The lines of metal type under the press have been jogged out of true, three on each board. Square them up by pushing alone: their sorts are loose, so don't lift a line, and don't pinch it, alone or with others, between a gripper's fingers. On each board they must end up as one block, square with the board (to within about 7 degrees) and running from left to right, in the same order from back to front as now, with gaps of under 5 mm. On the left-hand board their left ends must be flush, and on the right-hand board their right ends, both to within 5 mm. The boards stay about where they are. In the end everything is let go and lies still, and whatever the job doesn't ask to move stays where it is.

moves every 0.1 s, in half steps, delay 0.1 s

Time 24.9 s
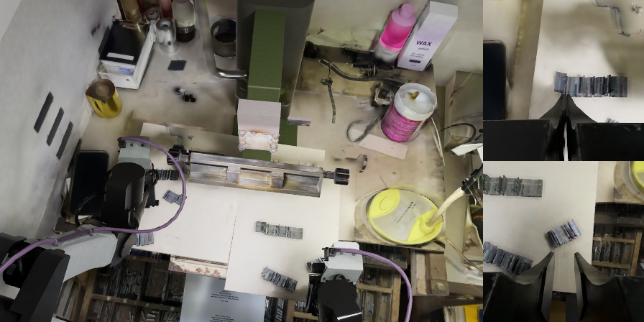C565 R542715290504558582600500495022 L450721344502554584600502497000

R509506504506504499500 L509502515495508497500
R507502505506504499500 L508502513496508499500
R507498507506504499500 L510502508496508499500
R507492507508504499500 L510502508495508497500
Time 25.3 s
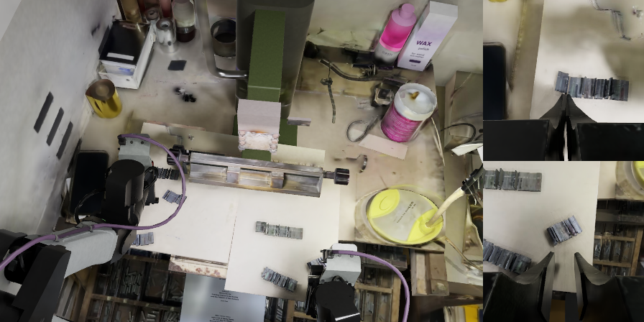C565 R542717290504558581600500495022 L450721345502554584600502497000

R507492507508504499500 L509502506495508497500
R507492507508504499500 L509502506495508497500
R509492506508506499500 L509502504496508499500
R507494507506504499500 L509502503496506499500
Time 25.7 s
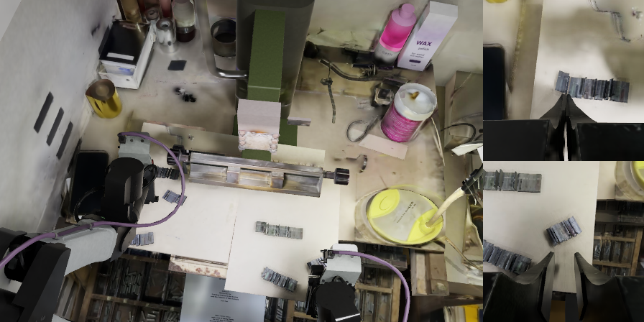C565 R542717290505558582600500494022 L450721346503555584600502496000

R505496505 L508502501498506498500
R503496504 L508502501
R501494506 L508502499
R501496504 L508502499
